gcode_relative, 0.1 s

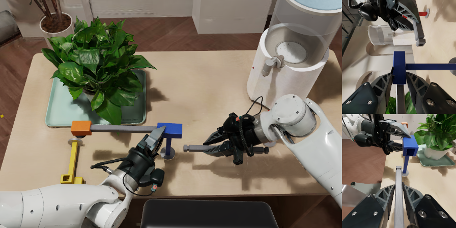R 410 -57 139, -2 77 -64, 100 2 -1, 16. L 431 78 184, 86 -51 -1, 1 5 -100, 26. Camera -36 37 965, 56 2 -83, 3 -100 0

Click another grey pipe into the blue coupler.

T1 G91 G1 X6.0 Y-1.6 Z15.8 A0.6 B0.1 C-0.3 S0.0
T2 G91 G1 X0.0 Y0.0 Z0.0 A0.0 B0.0 C0.0 S0.0
